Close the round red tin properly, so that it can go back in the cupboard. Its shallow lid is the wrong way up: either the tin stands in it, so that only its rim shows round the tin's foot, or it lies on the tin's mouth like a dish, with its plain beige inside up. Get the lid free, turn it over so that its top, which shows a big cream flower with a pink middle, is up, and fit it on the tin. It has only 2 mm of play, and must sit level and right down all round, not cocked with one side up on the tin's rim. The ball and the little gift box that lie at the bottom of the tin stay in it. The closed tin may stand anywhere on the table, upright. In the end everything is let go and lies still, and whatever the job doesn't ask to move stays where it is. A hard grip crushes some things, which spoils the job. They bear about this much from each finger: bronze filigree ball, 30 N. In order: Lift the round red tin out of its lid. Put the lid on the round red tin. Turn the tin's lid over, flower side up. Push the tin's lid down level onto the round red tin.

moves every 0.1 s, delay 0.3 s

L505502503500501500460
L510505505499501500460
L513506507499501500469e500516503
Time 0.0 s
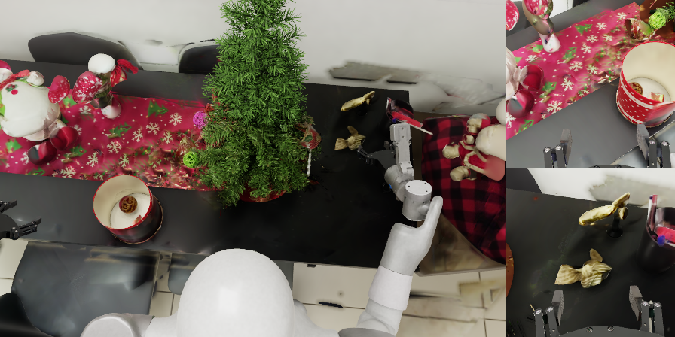C568 R590786382484558580598501519071e578775257 L369754322542560568585502447071e382716210

L513506507500501500488e500520504
L513502509501502500500
L512504507
L512505507
L513506506499502500500e499510504
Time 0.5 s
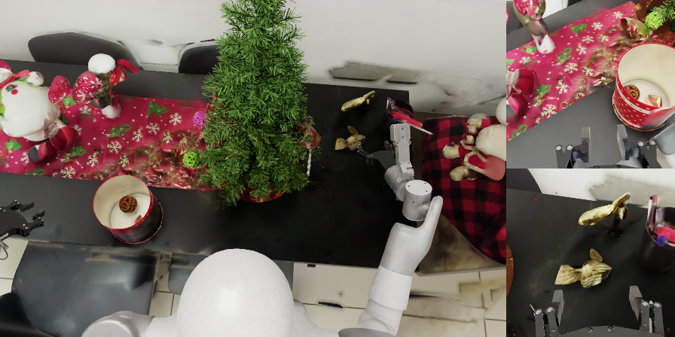C568 R590786382484558580598501519071e578775257 L374756325543561567584501445029e382720211

L513506507e499511506
L513504508
L512505507500501500500
L513505507
L513505507499502500500
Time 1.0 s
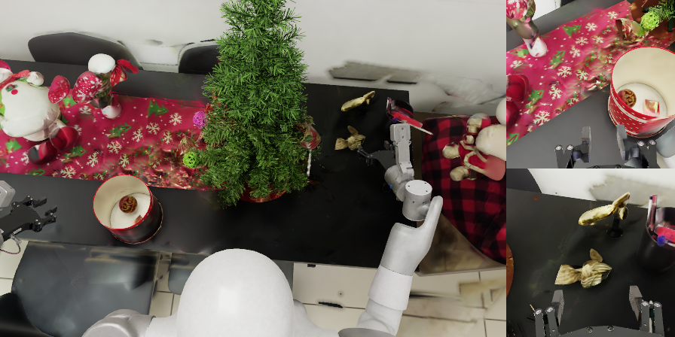C568 R590786382484558580598501519071e578775257 L380759328544561565582501443029e381723213

L513505507
L513505507
L513506506499502500500
L513506507
L513505508e498506507
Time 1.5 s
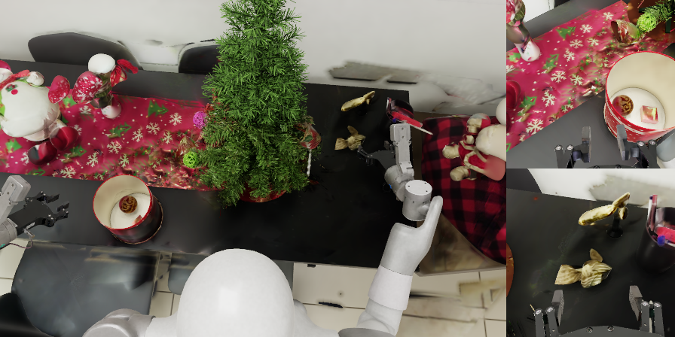C568 R590786382484558580598501519071e578775257 L386762332545562564581501442029e380723215

L513505506500502500500e499506506
L512504507
L511505507
L508503504499501500500
L507503503
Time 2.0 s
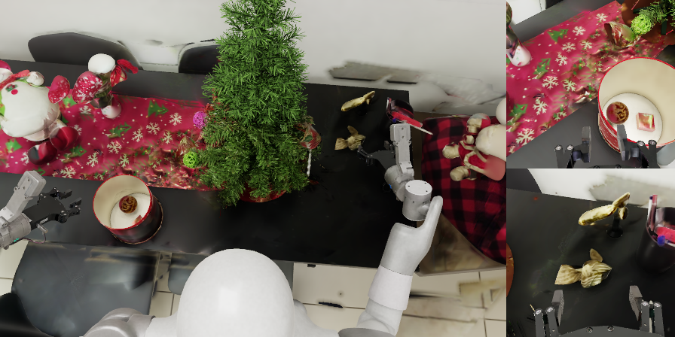C568 R590786382484558580598501519071e578775257 L392765335547563562580500440029e379725217

L508503504
L508503504500501500500
L508502504
L507502504
L506502503499501500500
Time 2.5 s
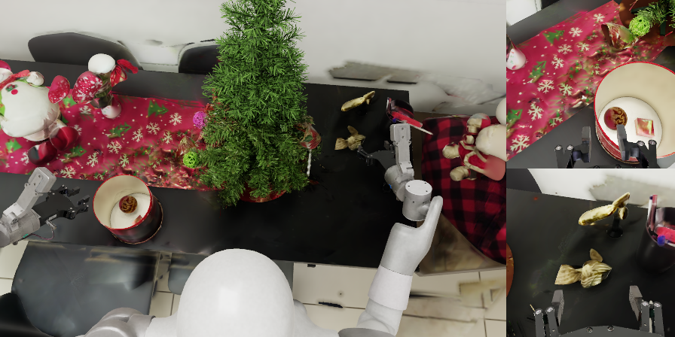C568 R590786382484558580598501519071e578775257 L395767337547564561579500439029e378724219

L505502503
L505502503
L504502503
L505502502
L505502502500501500500
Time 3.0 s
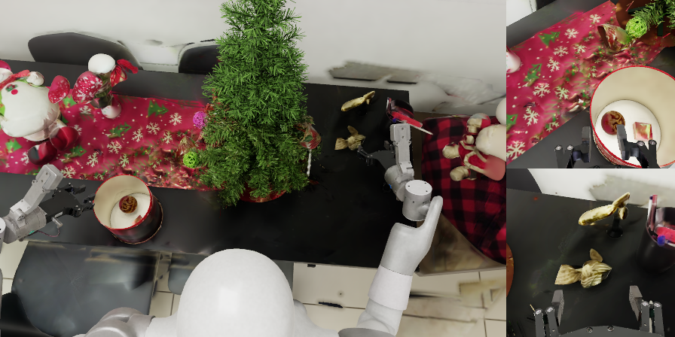C568 R590786382484558580598501519071e578775257 L398768339548564560578500438029e378724221

L505502503
L505501503
L504501503
L505501503500501500500
L505502503
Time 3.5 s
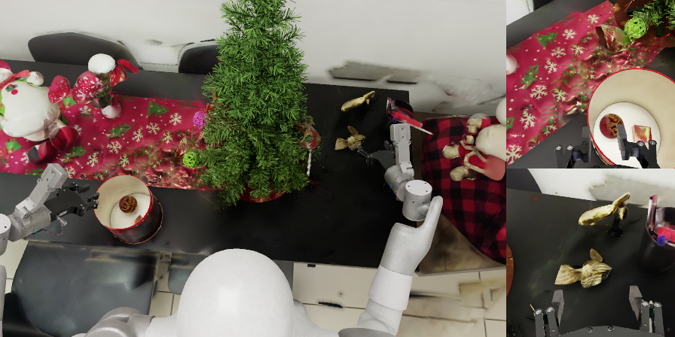C568 R590786382484558580598501519071e578775257 L400769340548564560578500437029e377724222

L504502502
L503500501
L502499501
hold
hold
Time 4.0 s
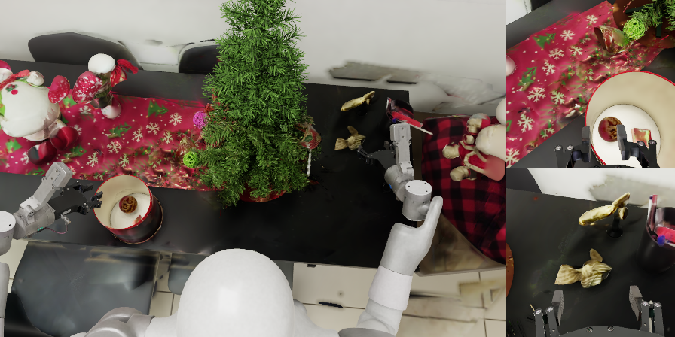C568 R590786382484558580598501519071e578775257 L402770341548564559577500437029e377724223

hold
L500503505
L500507510
L500509512
L500509512
L500508512
L500507511
